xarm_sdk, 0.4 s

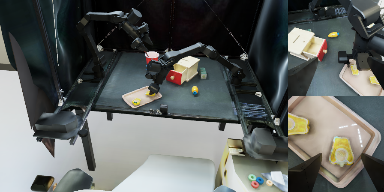R -172 84 47, 8 40 -91, 98 -22 -1, 69. L -76 115 287, -16 -75 -64, -97 23 -2, 86. Camera -1344 37 872, 80 7 -60, 9 -100 0
right.set_servo_cartesian([-172.5, 84.0, 46.9, -179.6, -24.1, 77.2])
right.set_gripper_position(680)
left.set_servo_cartesian([-76.2, 115.3, 286.8, -178.2, -49.9, -104.5])
left.set_gripper_position(850)

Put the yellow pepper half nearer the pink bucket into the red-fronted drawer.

right.set_servo_cartesian([-169.5, 93.3, 27.1, -179.8, -23.8, 77.8])
right.set_gripper_position(693)
left.set_servo_cartesian([-76.1, 115.2, 286.8, -178.1, -49.9, -104.5])
